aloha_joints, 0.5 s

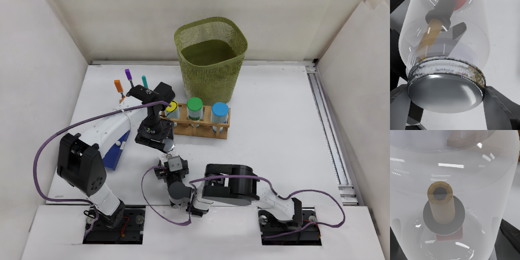R joints 81 136 57 82 67 -2, 222 123 38, 97 25 0, 25 -97 -1, 68. L joints -31 94 81 -78 0 -104, 236 124 140, -3 0 -100, 96 -28 -3, 52. Camera -167 14 940, 50 1 -87, 0 -100 -1
[-0.534, 1.640, 1.421, -1.365, 0.008, -1.816, 0.58, 1.418, 2.372, 0.994, 1.428, 1.166, -0.039, 0.76]

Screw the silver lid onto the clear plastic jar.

[-0.530, 1.639, 1.378, -1.334, 0.009, -1.811, 0.45, 1.418, 2.372, 0.994, 1.429, 1.170, -0.038, 0.64]
